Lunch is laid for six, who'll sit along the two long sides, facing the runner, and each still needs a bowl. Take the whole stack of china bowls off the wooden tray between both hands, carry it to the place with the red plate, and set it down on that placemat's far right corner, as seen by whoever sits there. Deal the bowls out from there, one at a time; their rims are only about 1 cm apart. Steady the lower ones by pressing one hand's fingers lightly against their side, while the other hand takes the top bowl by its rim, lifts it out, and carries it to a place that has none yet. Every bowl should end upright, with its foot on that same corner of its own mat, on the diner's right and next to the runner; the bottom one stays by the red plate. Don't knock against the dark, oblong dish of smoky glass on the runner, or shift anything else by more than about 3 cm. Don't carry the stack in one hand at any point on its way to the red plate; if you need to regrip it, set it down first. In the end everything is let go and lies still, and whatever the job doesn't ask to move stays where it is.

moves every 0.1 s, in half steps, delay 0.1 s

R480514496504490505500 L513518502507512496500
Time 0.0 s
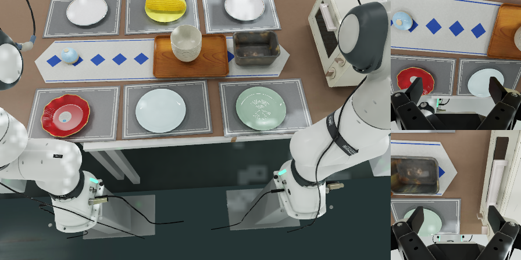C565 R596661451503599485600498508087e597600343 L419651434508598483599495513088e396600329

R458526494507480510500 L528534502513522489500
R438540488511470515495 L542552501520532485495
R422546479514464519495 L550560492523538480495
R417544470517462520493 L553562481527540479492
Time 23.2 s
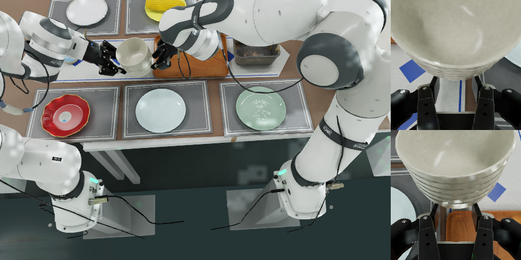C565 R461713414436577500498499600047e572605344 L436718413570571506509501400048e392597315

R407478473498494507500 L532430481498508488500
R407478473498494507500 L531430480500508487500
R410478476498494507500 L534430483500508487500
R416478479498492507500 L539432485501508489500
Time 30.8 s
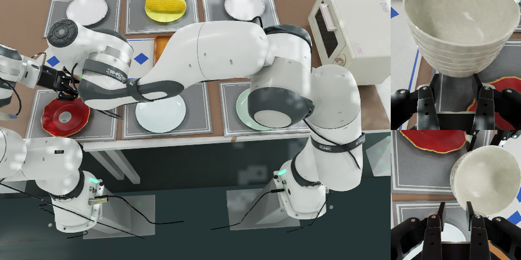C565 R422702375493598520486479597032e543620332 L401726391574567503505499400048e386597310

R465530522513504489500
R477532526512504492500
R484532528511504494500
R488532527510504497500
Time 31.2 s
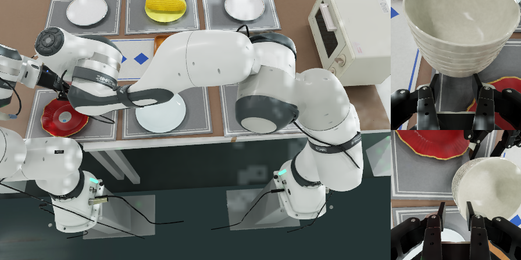C565 R420704375495598521485478596032e539624332 L401726391574567503505499400048e386597310

R490532526510504497500
R489532525510504497500
R487530525510502497500
R487526525510502499500
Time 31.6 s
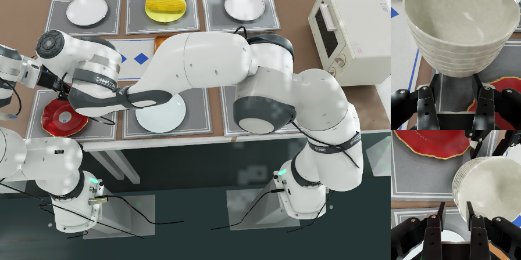C565 R420707375496598521486478597032e538625332 L401726391574567503505499400048e386597310

R487522525510502499500
R487518525510502499500
R487518525510502499500
R487518525510502499500
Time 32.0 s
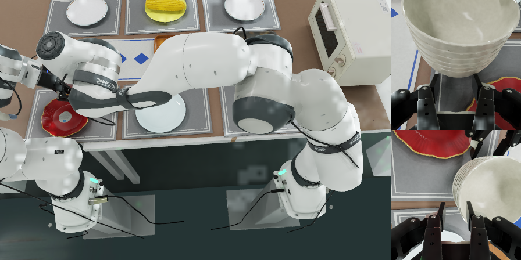C565 R420707376497597523486477596032e537626332 L402726391574567503505499400048e386597310

R485516519508502499500
R488512514
R490506509
R495500504
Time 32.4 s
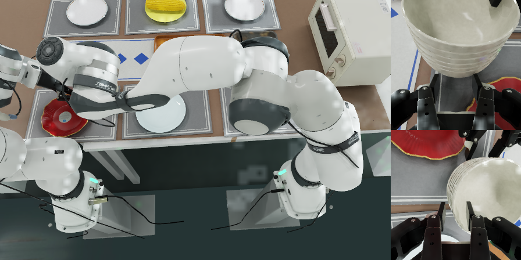C565 R418710378497597526486474596032e536627333 L402726391574567503505499400048e386597310

R498494501
R502494499
R504496499
R506498498
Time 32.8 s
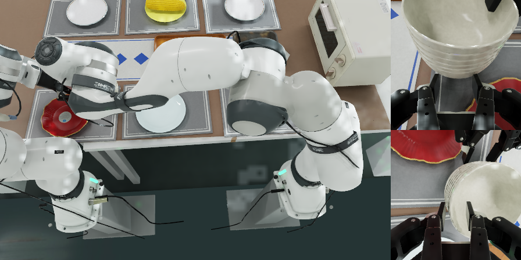C565 R417709378496596526487474595032e535628333 L402725391575567503505500400048e386597309

R508500498
R508500498
R508500498
R508500498
R508500498
R506500498
R506500498
R504498499
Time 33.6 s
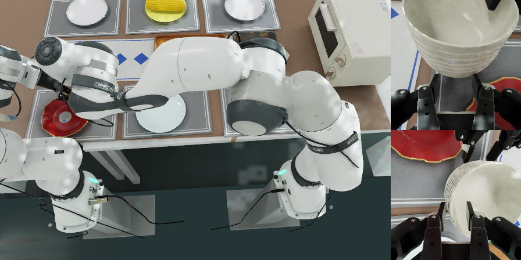C565 R418709378497596526487474596032e535628333 L402726391574567504505500400048e386597309

R504498499
R504498499
R504498499
R504498499
R501496496 L501500497
R498494492 L503500497
R495494491 L505500494
R495496491 L506500494
R493496492 L505498496
R493498492 L503496497
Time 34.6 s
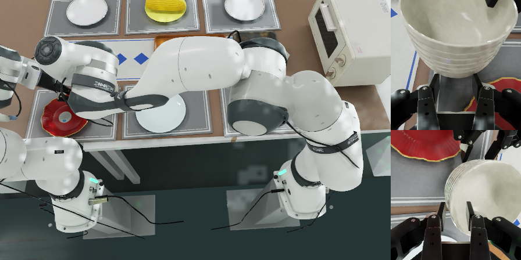C565 R418709378497596526487474596032e535628333 L402726390574567503505499400048e386597309

R493498492 L504496499
R493498492 L502496499
R493498492
R494498494
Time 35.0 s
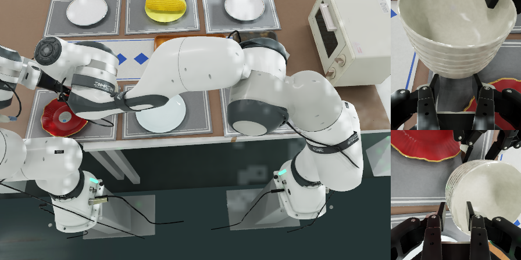C565 R418709377497597526486474596032e535628332 L402726390574567503505500400048e386597308

R495498497
R496498499
R496500501
R496502501
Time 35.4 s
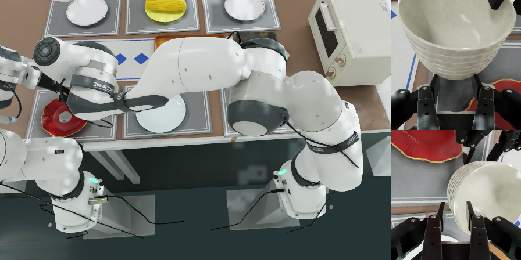C565 R418708377497597526486474596032e535628332 L402725390574567504505500400048e386597308

R496502501
R496504501
R496504501
R496504501
R496504501
R496504501
R496504501
R496502501
hold
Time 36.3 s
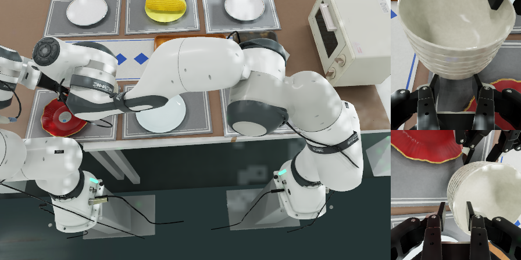C565 R417709377497597526486474596032e535628332 L402725390574567504505500400048e386597308

hold
hold
hold
hold
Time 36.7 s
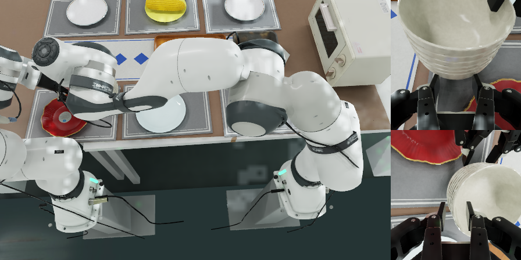C565 R417709377497597526486474596032e535629332 L402725390574567503505500400048e386597308

L502500499
R503498501 L504500501
R503498501500500500468 L504500501
R503498501500500500468 L504500501
R503498501500500500469 L504500501
R502498499500500500485 L504500501
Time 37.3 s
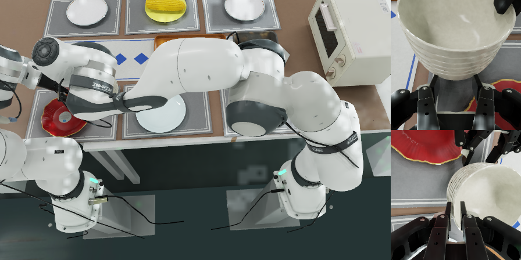C565 R417709376497597526486474596004e535629332 L402726390574567503505500400048e386597308

R503498503 L504500501
R504498505 L504500501
R504498505 L504500501
R503498503 L504500501
R503490503 L506500500
R503482503 L506500500
R503460503 L507498502
R503442503 L507498502
R503444501 L507498502
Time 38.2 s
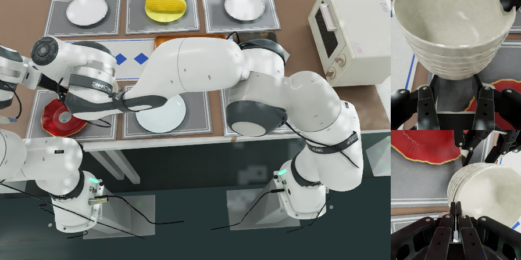C565 R417705377497597526487474596004e535628332 L403726390574567503505500400048e386597308

R502442499 L507498502
R501446497 L507498502
R501450496 L507498502
R500454494 L507498502
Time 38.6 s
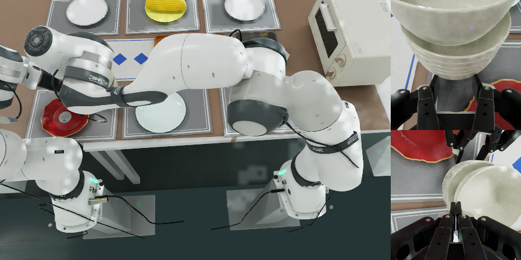C565 R417699378498596526489473596004e535628333 L403726390574567503505500400048e386597308

R499464492 L507498502
R499468490498494501496 L507498502
R501470489498494501496 L504498501
R501468489498494501496
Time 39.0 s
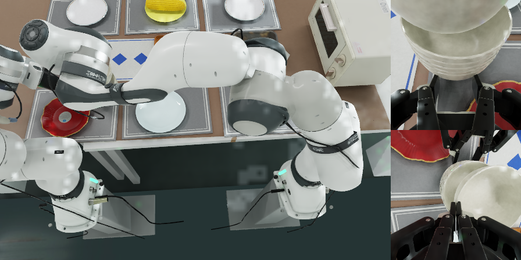C565 R417696378497596527489473596004e535628333 L403726390574567503505500400048e386597308

R501468489497494499496
R500470487497494499496
R500474487498494501496
R498480488498494501496
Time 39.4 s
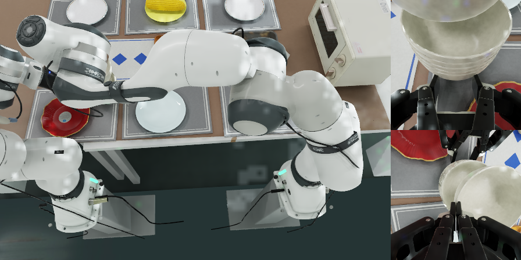C565 R417693379498596527489473596004e535628333 L403726390574567503505500400048e386597308

R498486488498494501496
R498486488498494501496
R498488488498494501496
R498488488498494501496
R500488487498494501496
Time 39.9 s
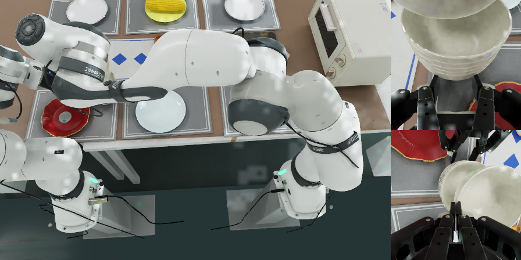C565 R417693378497596527488473596004e536627332 L403726390574567503505500400048e386597308

R501490489
R502496493
R503500495
R503504497
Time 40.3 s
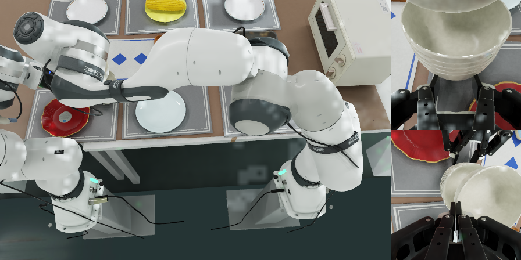C565 R417691377496596527487473595004e536627332 L403726390574567503505500400048e386597308

R504506499
R504506499
R502504499
hold
hold
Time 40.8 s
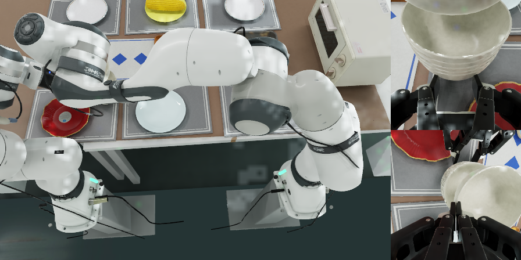C565 R417691377497596526486473595004e536627332 L403726390574567503505500400048e386597308

hold
R523500518
R546502538
R564502555
R577502564
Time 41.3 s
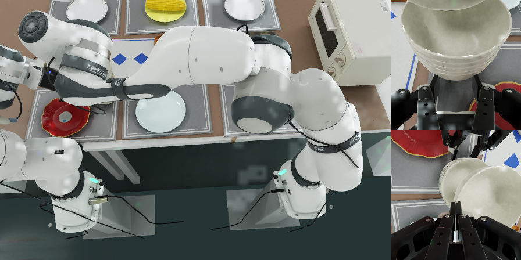C565 R421692381497597526487474596004e539624333 L403726390574567503505500400048e386597308

R583500564
R582502560
R582502560
R580504561
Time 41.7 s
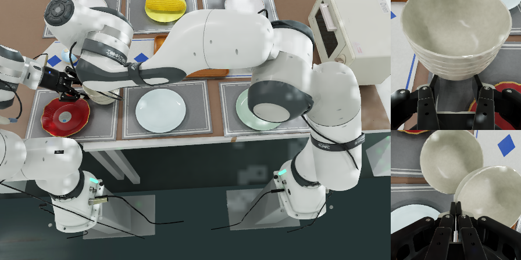C565 R433692391497597525487475596004e548616335 L403726390574567503505500400048e386597308

R578504561
R577502564
R575502564
R575500564
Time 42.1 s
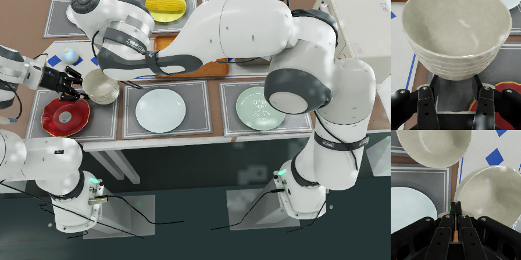C565 R445693400498597525487475596004e555611337 L403726390574567503505500400048e386597308

R574500567
R574500567
R574498567
R571498565
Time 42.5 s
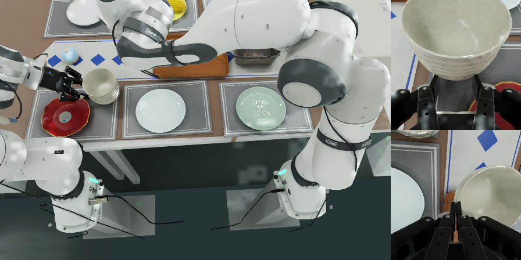C565 R457694409498597525487475596004e562607338 L403726390574567503505500400048e386597308

R571498565
R569498566
R569498566
R570496568
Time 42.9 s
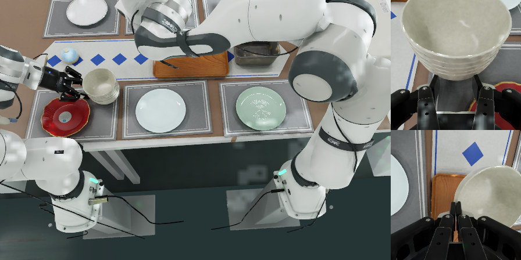C565 R468695419498597525487475596004e568605338 L403726390574567503505500400048e386597308

R569496566
R569496566
R567496567
R567496565
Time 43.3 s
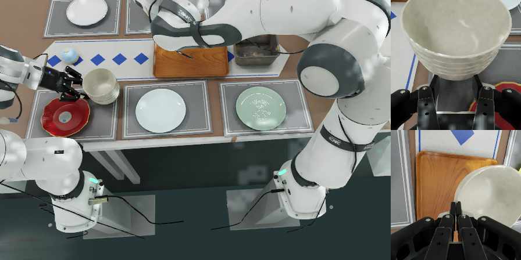C565 R480695428498597525486475596004e572603339 L403726390574567503505500400048e386597308

R566494567
R566494567
R566494567
R566494567
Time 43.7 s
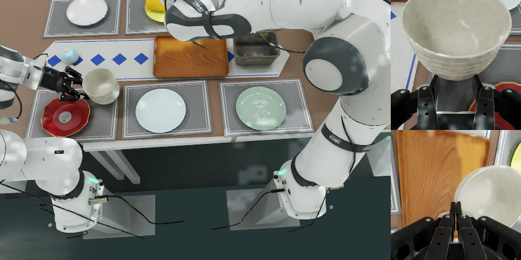C565 R493696439498597525486475596004e576602340 L403726390574567503505500400048e386597308

R566494569
R566494569
R566494569
R566494569
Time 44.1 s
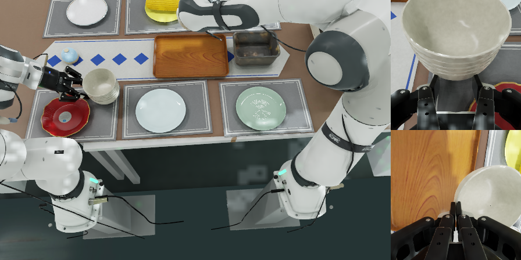C565 R503697447498597525486475596004e578602342 L403726390574567503505500400048e386597308

R566494569
R565494572
R565496574
R564498574
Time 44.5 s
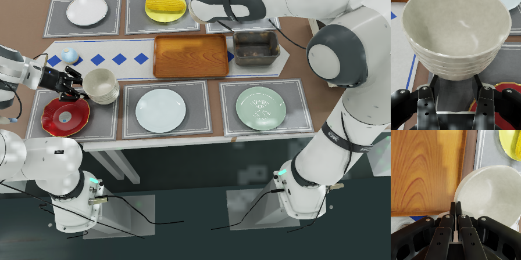C565 R516697457497597524487475596004e580602344 L403725390574567504505500400048e386597308

R559516574
R554534571
R545546570
R529568558
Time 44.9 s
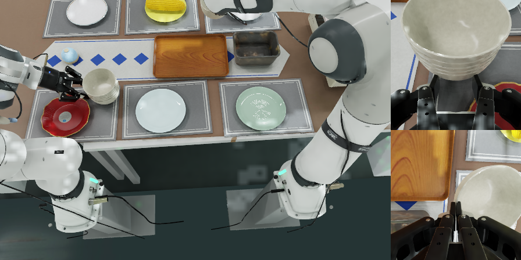C565 R525700463496597524487475596004e581603346 L403725390574567504505500400048e386597308

R514584550
R503592541
R496586535
R493576532
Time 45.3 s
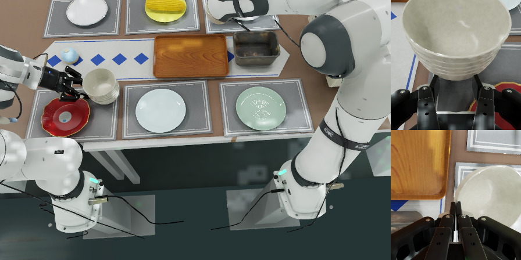C565 R528714465497597524487476596004e578605350 L403725390574567504505500400048e386597308

R493556530
R492542528
R492522528
R491510526
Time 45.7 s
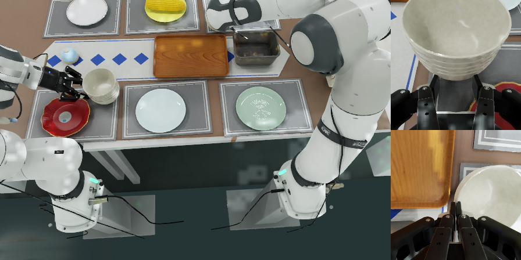C565 R528720466497597524487476596004e576607353 L403725390574567504505500400048e386597308

R491502526
R491500526
R491500526503500501527
R491500526503500501527
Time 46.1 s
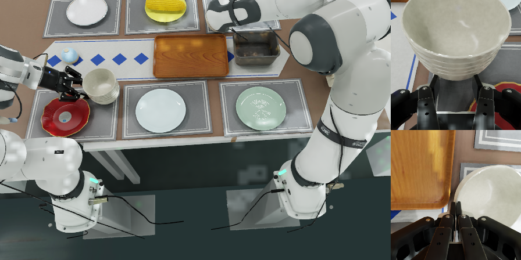C565 R528720466497597525487475596004e576607353 L403725390574567504505500400048e386597308

R491500524503500501527
R492504519502500499515
R494478502
R496446487
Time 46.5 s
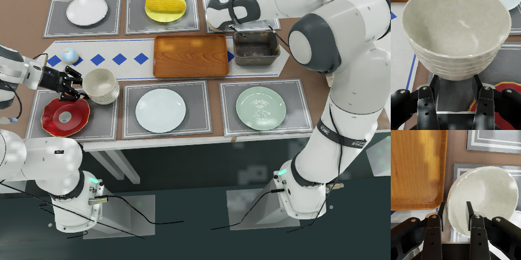C565 R527718469496596526487473595031e576607353 L403725390574567504505500400048e386597308

R480434462
R466430439
R454434420
R469452430
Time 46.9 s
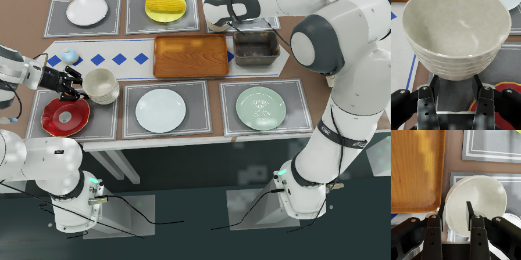C565 R519710465494596526486473595031e576606351 L403725390574567504505500400048e386597308

R469468428
R468482426498504494500
R462490422498504494500
R454490416498504494500
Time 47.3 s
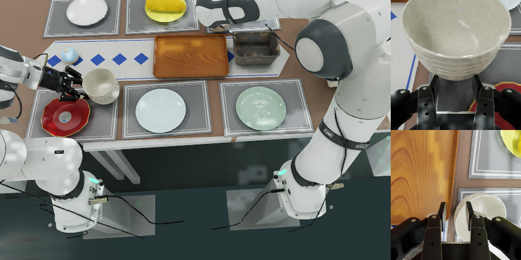C565 R510708458494596526486474595031e576605348 L403725390574567504505500400048e386597308

R454488414500502494500
R456486415500504494500
R459484417500504494500
R459484417500504494500
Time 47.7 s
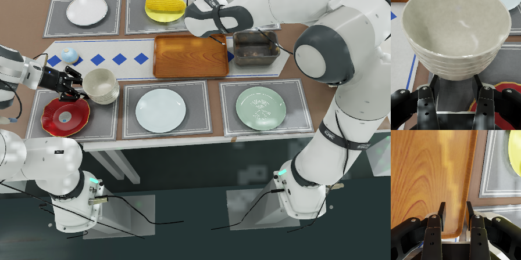C565 R499708449494597525486474596031e574605346 L403725390574567504505500400048e386597308

R461484422500504494500
R461484424502504493500
R460482427502504493500
R459482429502504493500
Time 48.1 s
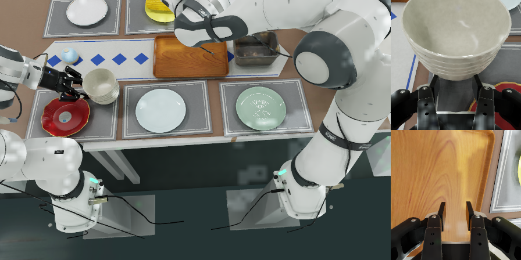C565 R489708439493597524485475596031e572604344 L403725390574567504505500400048e386597308

R455480432504504492500
R454480435504506492500
R453482437504506492500
R451486440504506492500
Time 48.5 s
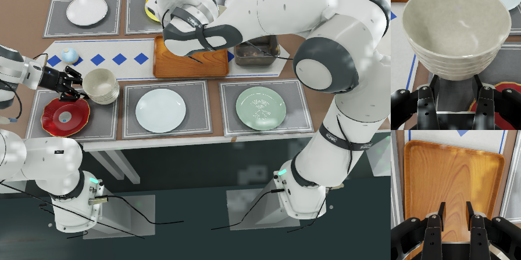C565 R478706427493597523486476596031e570605342 L403725390574567504505500400048e386597308

R451490444504504492500
R448494447506504492500
R444496449506504492500
R442496449506506492500
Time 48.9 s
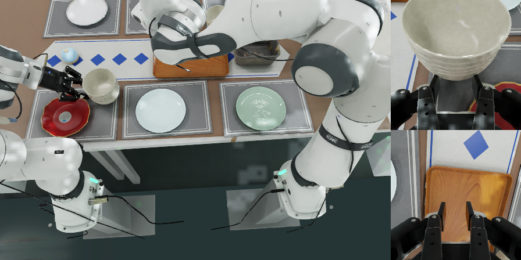C565 R469706418493597523485476596031e568605340 L403725390574567504505500400048e386597308

R442496449506506494500
R442494451506506494500
R443494453506506494500
R443492453506506492500
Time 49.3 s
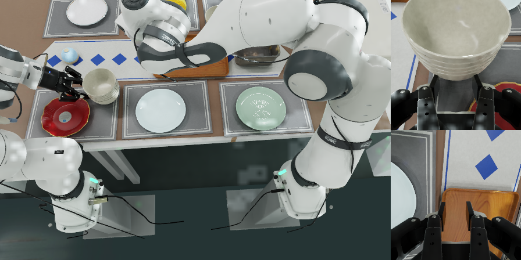C565 R458705409493597522485477596031e563607340 L403725390574567504505500400048e386597308

R441492454508506491500
R439492454508504493500
R437494453508504493500
R437494453508506493500
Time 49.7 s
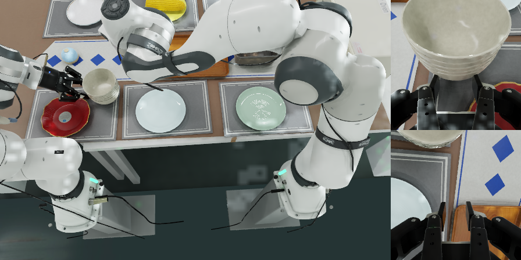C565 R447705400493597522485477596031e558610339 L403725390574567504505500400048e386597308

R437494455508506493500
R437492455508506493500
R438492457508506493500
R436490457510506493500
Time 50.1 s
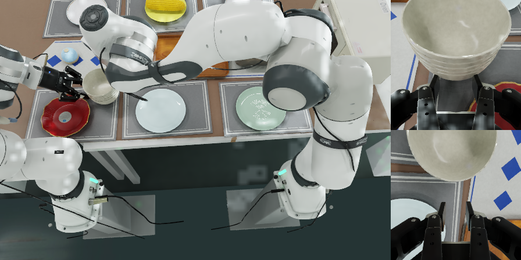C565 R437705391494598521485478596031e551614338 L403725390574567504505500400048e386597308

R434490456511506494500
R434490456511506494500
R436492457511506494500
R454492475511506494500
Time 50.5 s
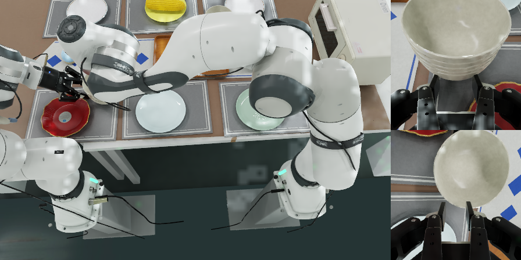C565 R425704381494598521485478596031e544620337 L403725390574567504505500400048e386597308

R460498481511506494500
R468502485511506494500
R470504486511506496500
R477502488511506496500
